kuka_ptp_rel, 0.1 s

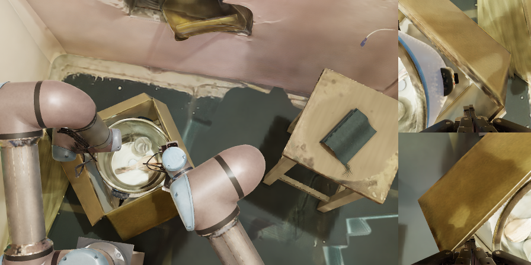R joints 129 -21 100 -169 -89 51, 351 154 -340, 0 0 -100, 19 98 0, 0. L joints 101 -20 111 -179 -89 24, 458 536 -348, -1 0 -100, 21 98 0, 0. Camera 96 40 1369, 24 3 -97, 14 -99 0

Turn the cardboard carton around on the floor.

R: PTP_REL {A1 0.22, A2 -0.08, A3 0.29, A4 -0.29, A5 0.07, A6 1.36}
L: PTP_REL {A1 -0.31, A2 0.01, A3 -0.38, A4 0.35, A5 -0.01, A6 0.79}
L: GRIP(0.2)
